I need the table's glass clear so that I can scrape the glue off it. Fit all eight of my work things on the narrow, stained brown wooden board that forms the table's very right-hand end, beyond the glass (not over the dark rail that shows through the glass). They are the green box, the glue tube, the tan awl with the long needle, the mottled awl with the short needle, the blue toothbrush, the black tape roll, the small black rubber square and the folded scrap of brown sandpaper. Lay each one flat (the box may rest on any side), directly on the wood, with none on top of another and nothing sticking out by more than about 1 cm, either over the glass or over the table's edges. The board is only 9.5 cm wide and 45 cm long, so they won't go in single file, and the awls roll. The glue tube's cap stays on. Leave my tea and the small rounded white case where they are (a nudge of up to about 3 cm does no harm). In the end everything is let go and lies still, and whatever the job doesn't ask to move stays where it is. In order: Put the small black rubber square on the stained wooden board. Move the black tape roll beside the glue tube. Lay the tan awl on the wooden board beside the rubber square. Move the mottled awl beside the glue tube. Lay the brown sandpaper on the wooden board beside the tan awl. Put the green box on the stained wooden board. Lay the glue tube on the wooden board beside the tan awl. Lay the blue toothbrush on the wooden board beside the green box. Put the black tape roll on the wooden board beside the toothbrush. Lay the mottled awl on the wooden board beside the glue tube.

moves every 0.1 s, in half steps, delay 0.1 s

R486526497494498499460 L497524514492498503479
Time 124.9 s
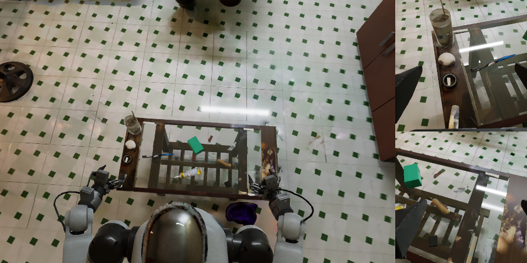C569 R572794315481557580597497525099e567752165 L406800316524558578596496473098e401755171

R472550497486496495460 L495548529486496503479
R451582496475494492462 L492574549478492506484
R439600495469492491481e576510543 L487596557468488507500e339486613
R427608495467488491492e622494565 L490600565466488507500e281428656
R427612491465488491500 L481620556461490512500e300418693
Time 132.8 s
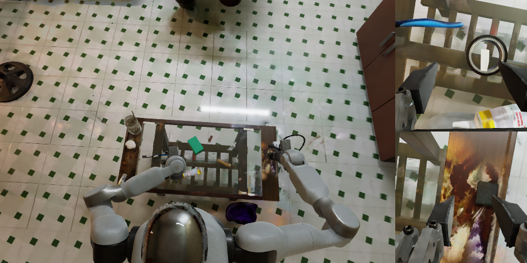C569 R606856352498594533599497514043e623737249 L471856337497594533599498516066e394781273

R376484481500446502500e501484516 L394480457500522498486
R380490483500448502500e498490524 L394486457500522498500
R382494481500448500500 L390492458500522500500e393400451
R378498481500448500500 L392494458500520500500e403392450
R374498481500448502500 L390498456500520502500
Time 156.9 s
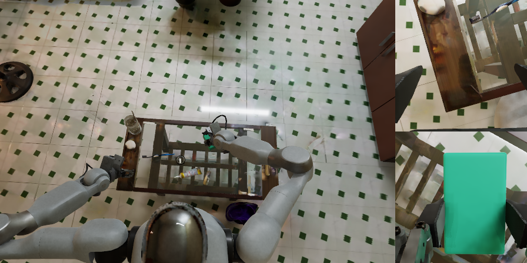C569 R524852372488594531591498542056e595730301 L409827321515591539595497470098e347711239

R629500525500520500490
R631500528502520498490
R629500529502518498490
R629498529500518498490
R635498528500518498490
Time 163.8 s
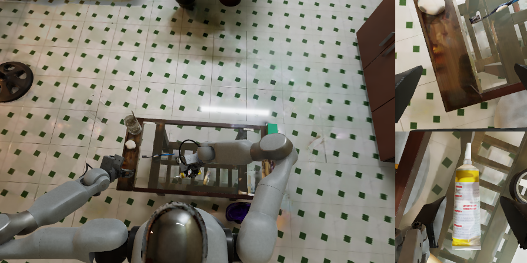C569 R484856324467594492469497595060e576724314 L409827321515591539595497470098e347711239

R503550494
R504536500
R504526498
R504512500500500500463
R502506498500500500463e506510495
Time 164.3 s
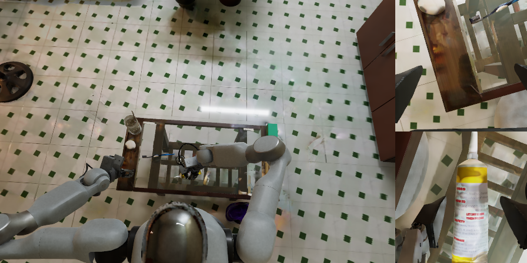C569 R484865323468594492468498595056e573730314 L409827321515591539595497470098e347711239

R504502498500500500473
R504502498498500500489
R506502497498500498489
R504502498500500498489
R502488498
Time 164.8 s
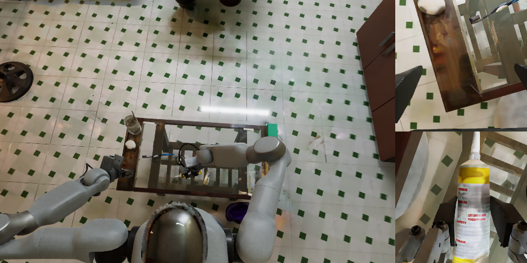C569 R484865323467594491468498595035e574730314 L409827321515591539595497470098e347711239

R502474498
R500458500
R498450500
R496464498
R498484496
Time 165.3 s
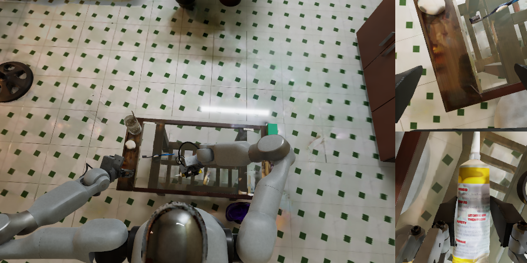C569 R485858323468595492468497595035e576726314 L409827321515591539595497470098e347711239

R499498494
hold
hold
R514480497498508500490
R530460495498512500490
R572464496500530502490
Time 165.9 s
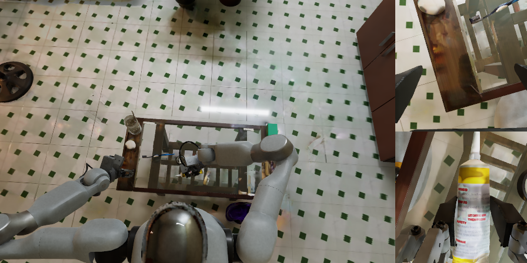C569 R487855323468595492471498596035e580724312 L409827321515591539595497470098e347711239

R601478489500546502490
R625494479498552500490
R616496473498552500490
R618498477498552500490
R618498477498552502490
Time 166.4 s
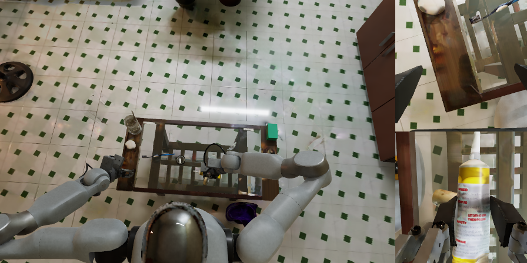C569 R514851322468594507512497599035e605721293 L409827321515591539595497470098e347711239

R619500481500552502490
R619500481500552500490
R619500481498552500490
R619500483498554502490e544490386
R621500487500554500490e536490388
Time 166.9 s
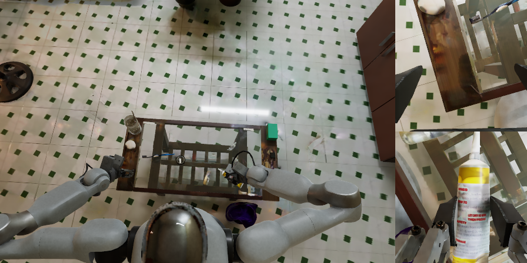C569 R547851319474594520556498583034e622717266 L409827321515591539595497470098e347711239

R622498489500554500490
R620498489500552502490
R623500489502552500490
R629504488500554498490
R627504489500554500490
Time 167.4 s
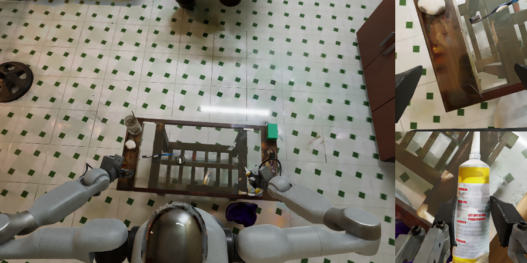C569 R578851316486594530588498548034e628713244 L409827321515591539595497470098e347711239

R628510491502552498490
R629518488500552498490
R607534488500546498490
R593546490500540498490
R551552491498526498490
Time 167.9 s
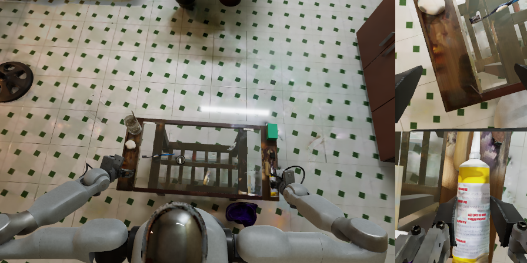C569 R608856313500594534600498505034e628711237 L409827321515591539595497470098e347711239

R526552498498514498490
R506540499e498526520
R506526497e499520506
R504510502502500500518
R500504504502500500518
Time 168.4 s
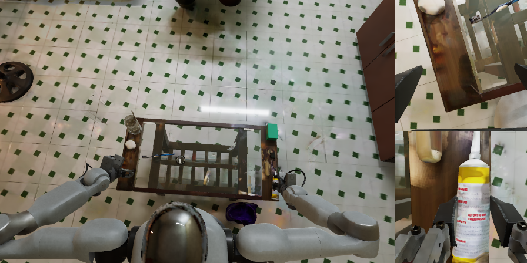C569 R613865312504594533600498494036e628716243 L409827321515591539595497470098e347711239

R500502500500500498515
R500502502500498498505
hold
hold
hold
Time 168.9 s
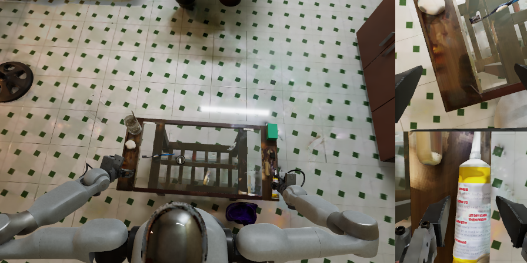C569 R613865312504594533600498495052e628716242 L409827321515591539595497470098e347711239

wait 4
R500480498
R498462500
R469438511504488502500
R438426522508474501500
R398442529508468503480
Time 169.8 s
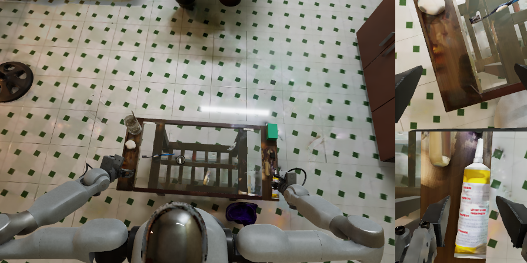C569 R610858313503594534600497502052e628713239 L409827321515591539595497470098e347711239

R376460533508466503480
R365478534508462503485
R365486534508462503500
R367494534507464505500
R369496534507464505500
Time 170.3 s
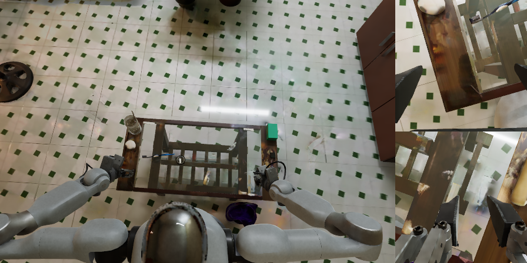C569 R580851321490592539595497532032e628715242 L409827321515591539595497470098e347711239

R371496534507464505500e490550541
R369496534507462505500e486556541
R369496534507464505500
R371498534507464505500
R374498533507464505500
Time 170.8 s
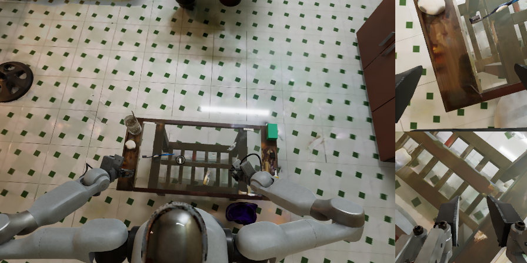C569 R547850329473589537579498562032e624727256 L409827321515591539595497470098e347711239

R377496535507464505500
R377498535507464505500e461550562
R379498535505464506500e456550564
R379498535505466508500
R379498537505466508500
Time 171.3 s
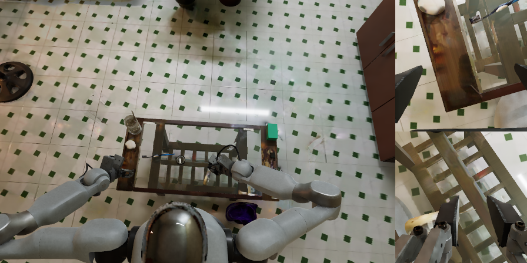C569 R514850336457585530554498584032e614738273 L409827321515591539595497470098e347711239

R379500537505464506500
R379500537505464506500
R379500539503464508500
R383500539503466506500
R385502542503466506500e403528565
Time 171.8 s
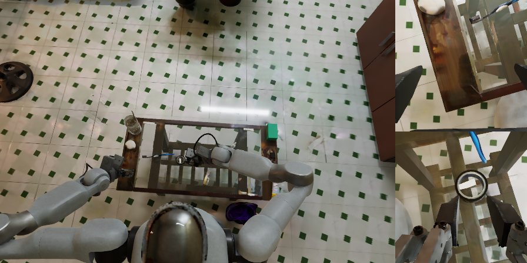C569 R481849343444581515524498597032e595745293 L409827321515591539595497470098e347711239

R381502541503464506500e395530558
R383506543503468508500
R383508543501468508500
R423526535500478502500
R461542530502490500500
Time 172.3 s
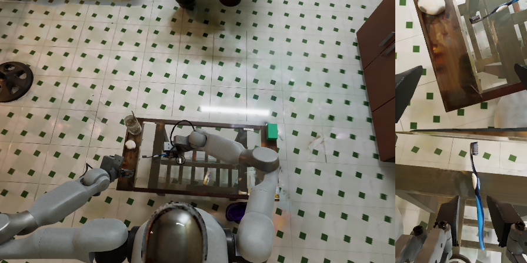C569 R449849349436577497493498600032e569751307 L409827321515591539595497470098e347711239

R495536516e467522495
R505518506e491516493
hold
hold
hold
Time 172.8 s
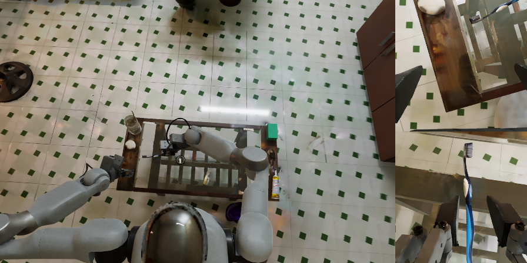C569 R446854352436577496490497599032e560754308 L409827321515591539595497470098e347711239

hold
R504520498
R503542494
R503550492
R500544496
R500530502
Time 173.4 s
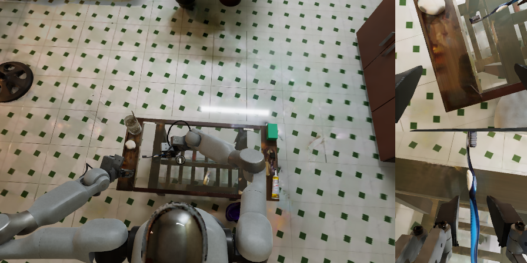C569 R447861351436577496490497599032e558757307 L409827321515591539595497470098e347711239

R500522502
R500512500500502500468e497514490
R500504498500502500468e501510492
R498498498500500500479
R500498502500500500492
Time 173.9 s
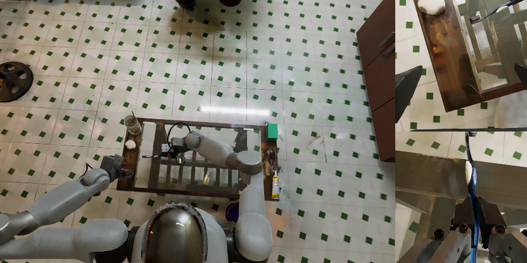C569 R447865351437577496491497600008e556760305 L409827321515591539595497470098e347711239

R500498502500500500492
R500498500500500500492
R498484500
R498470500
R498456502
R498448502
R496464500
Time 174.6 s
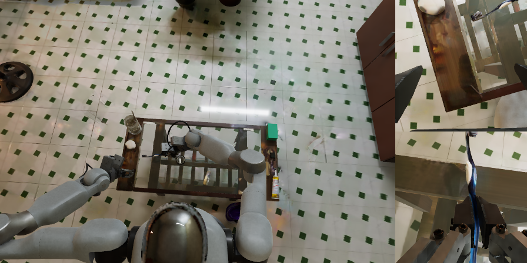C569 R447860351437578496491497600009e559758306 L409827321515591539595497470098e347711239

R494484499e506504495
R496498496e501508494
hold
hold
hold
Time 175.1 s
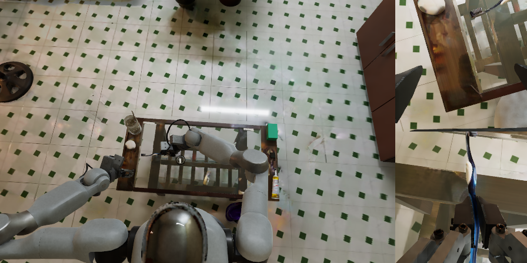C569 R447856351437577496491497600009e562757305 L409827321515591539595497470098e347711239

R526492504500506500492
R553482507500512500492
R593484512500526500492
R612486512500536502492
R625494505498540502492
R621494503498542502492e603514412
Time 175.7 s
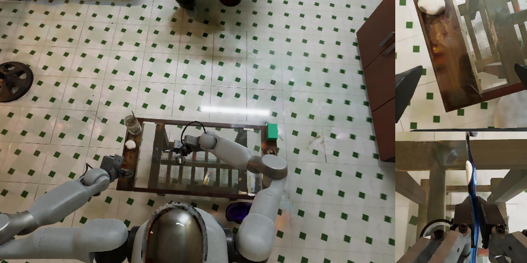C569 R468855356438578510512496599008e580755298 L409827321515591539595497470098e347711239

R619492505498542502492e590512408
R621494509500542502492
R624494513500542502492
R623496509498540502492
R625498509498540502492
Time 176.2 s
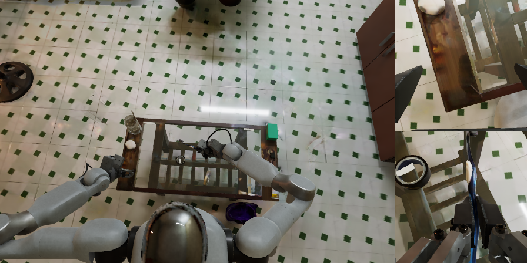C569 R502854360446578532548497588008e602755277 L409827321515591539595497470098e347711239

R628498513500542502492e547492421
R626498513500542502492e539494424
R626498513500544502492
R630498514500544500492
R630500512500542500492
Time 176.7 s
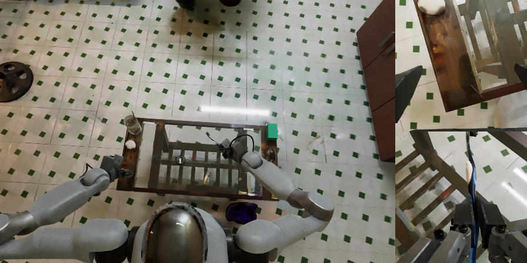C569 R536854363461577550577497563008e613752260 L409827321515591539595497470098e347711239

R630498512500542500492
R630500514500542500492
R632500514500542500492e510498457
R634502514500542500492e506504459
R636508514500544500492
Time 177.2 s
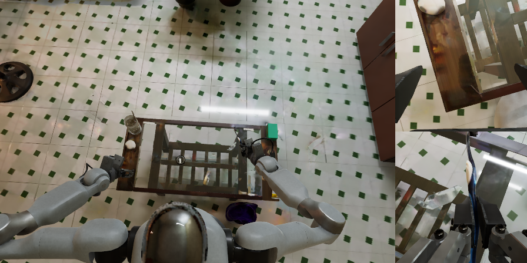C569 R569854367482577561595497531008e618748250 L409827321515591539595497470098e347711239

R636512516500544500492
R618524511500538500492
R601532509500532500492
R561542505500522500492
R532546503500516500492e478540500
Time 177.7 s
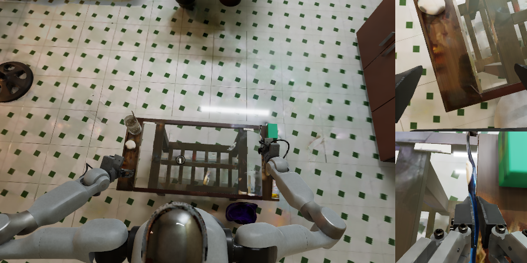C569 R599858370503577564600497499008e617750247 L409827321515591539595497470098e347711239

R510538499498508500492e480534498
R506526499
R506510501500500500516
R502504502500500500516
R500500502502500500514
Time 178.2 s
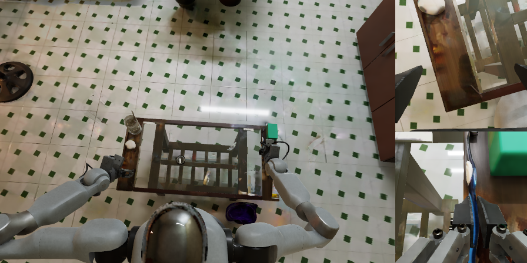C569 R601865369506578563600497494014e614756247 L409827321515591539595497470098e347711239

hold
hold
hold
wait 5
R498480500
R496462498498500500500
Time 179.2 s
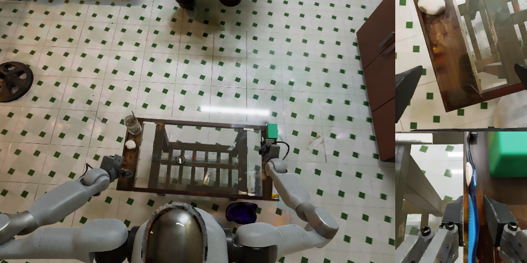C569 R601865370506577563600497494024e614755247 L409827321515591539595497470098e347711239

R459444494494498501500
R421436487492494501500
R376448485492490505540
R366466480492490505540
R357484477490490503540
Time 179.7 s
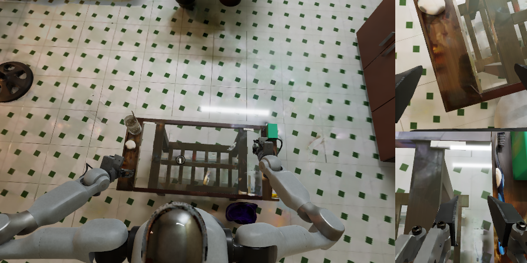C569 R587854366505581559600496498043e616753246 L409827321515591539595497470098e347711239

R353490475490490503524e467546515
R353494475490492503513e462550522
R357496475490492503505
R359496475490490503500
R361496474488490503500
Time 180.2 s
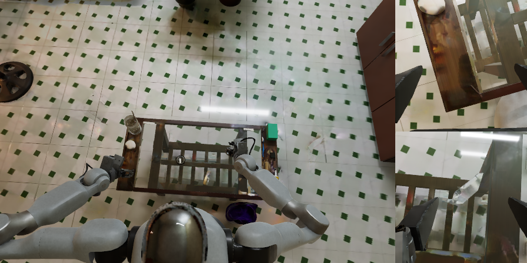C569 R553853360501586551600496505077e607763252 L409827321515591539595497470098e347711239

R361498474488492501500
R359496475490492501500e443534557
R359498473490490503500e441526564
R365498474490490501500
R365500472488490499500
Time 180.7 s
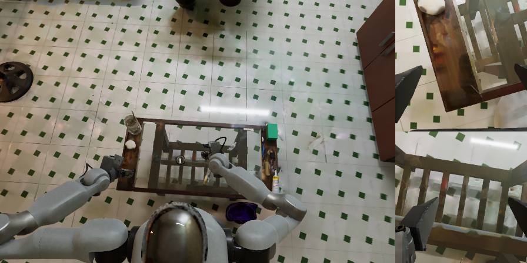C569 R519852354497590543599497512077e592774263 L409827321515591539595497470098e347711239

R365502472488490499500
R367502476490492499500e415518562
R369506474490492499500e414508566
R398512481492492499500
R424520483494496499500
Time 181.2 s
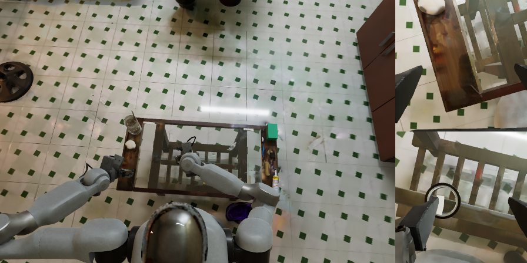C569 R486853348495594535598498520077e571780276 L409827321515591539595497470098e347711239

R469516491
R490506495e496490518
R504502500e510486517
R504502500
R502502496
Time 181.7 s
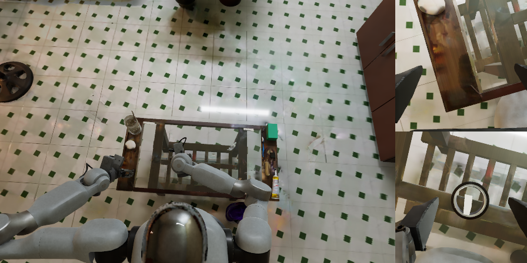C569 R479855347495594534598498520077e565780280 L409827321515591539595497470098e347711239

R502502498
hold
hold
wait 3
R498522498
R498542496
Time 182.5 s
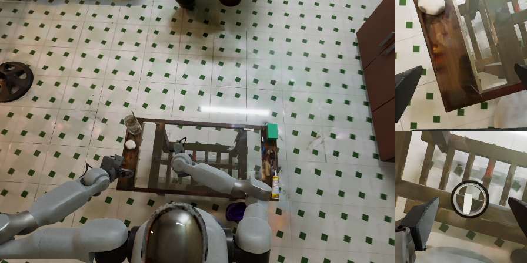C569 R479856346495594533598498521077e565780280 L409827321515591539595497470098e347711239

R502548496e502488518
R500542496e503482528
R502528504
R504522502
R500510500500500500463
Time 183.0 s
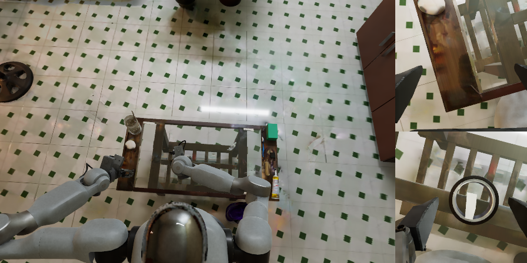C569 R479865346495594533598498520077e565778283 L409827321515591539595497470098e347711239

R498502502502498500463e501490514
R498498502502498500473e501490514
R500498502500500500488
R500500500500500500488
R498498500500500500488
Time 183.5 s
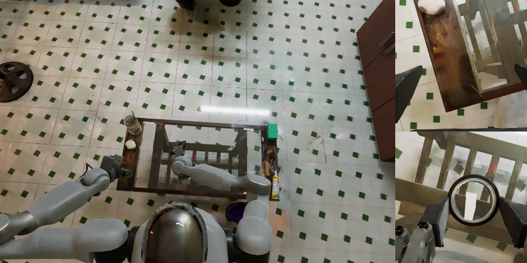C569 R479866346495594533598498521053e565777285 L409827321515591539595497470098e347711239

R498484500
R500472500
R496456500
R498450502e515472529
R496466502e510474527
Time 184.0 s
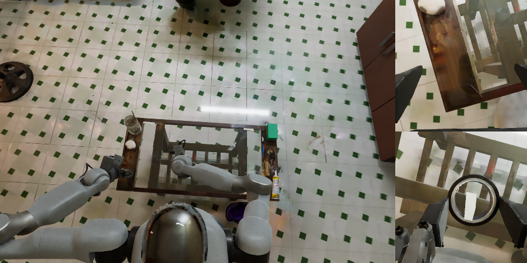C569 R479860345495595532598498521053e566776285 L409827321515591539595497470098e347711239

R500486504
hold
hold
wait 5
R525490506
R551482509500502500490
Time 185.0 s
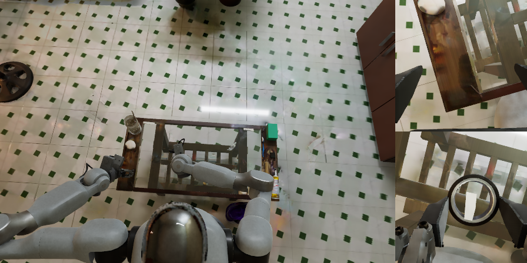C569 R479857346495594533598498521053e569773288 L409827321515591539595497470098e347711239

R592482520502506500490
R614486522500506500490e593456488
R631494522500506500490e599448481
R629492527502506500490
R628496521502506500490
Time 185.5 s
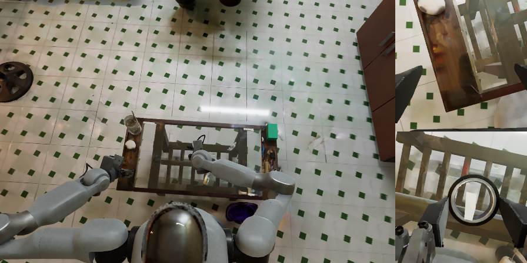C569 R505855350497595532599498516053e588764284 L409827321515591539595497470098e347711239

R629496525502508500490
R631496526502508500490
R631496526502506498490
R635494528502506498490
R637496528502508498490e551444469
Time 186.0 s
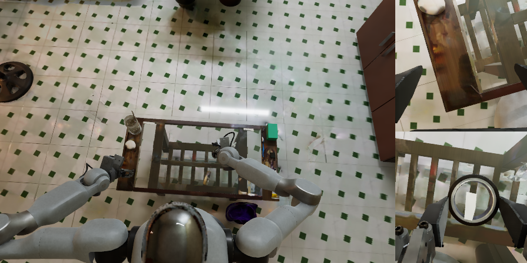C569 R537855354498595532599499510053e606753275 L409827321515591539595497470098e347711239

R639498528502508498490e546444472
R637500526502508498490
R641500525500508498490
R641500525500508498490
R643498527502508496490
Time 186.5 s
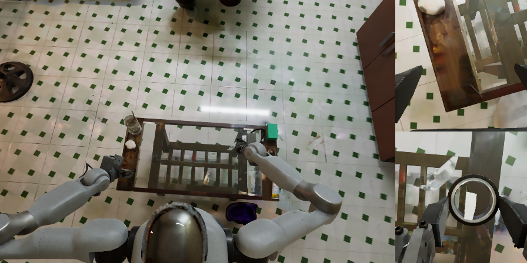C569 R570855359499595532600499504053e616741267 L409827321515591539595497470098e347711239

R643500525502508496490
R639506526502508498490
R641510523500508498490
R626522519500508496490
R610530516500508496490
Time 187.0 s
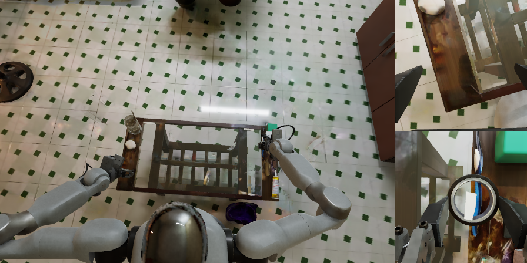C569 R602856365502594533600499498053e619736264 L409827321515591539595497470098e347711239

R567540510
R539544507
R514536503e488504523
R508528497e492498521
R504510500500500500516
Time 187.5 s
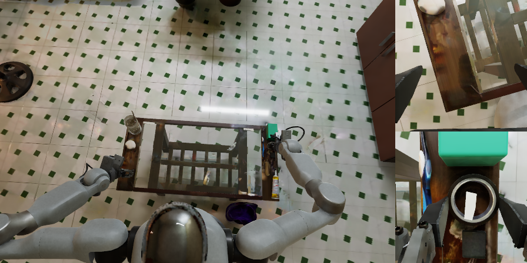C569 R615865367504594533600498495053e617738267 L409827321515591539595497470098e347711239

R500504502500500500516
R498500502500500500514
R498500502500500500505
hold
hold
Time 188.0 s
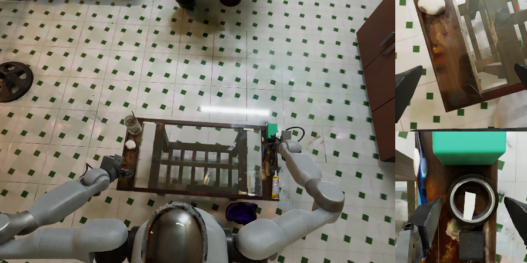C569 R615866366504594533600498495069e617738268 L409827321515591539595497470098e347711239

hold
hold
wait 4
R498480500
R498462500
R467442487498504500500
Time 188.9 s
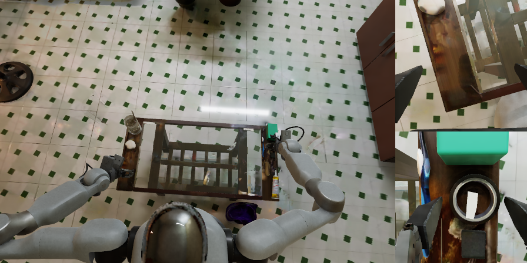C569 R614864366504595532600498495069e617737268 L409827321515591539595497470098e347711239

R435434470496508500500
R390448458496506502481
R373466451496504504481
R368486442494504505486
R372494439494506503500
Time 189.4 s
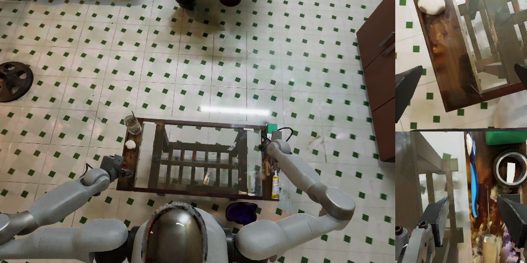C569 R596853357507596528599497487052e621733263 L409827321515591539595497470098e347711239

R372496441494506503500
R366498440494504505500
R370498441494506503500
R372500439494506503500
R370500439494506505500
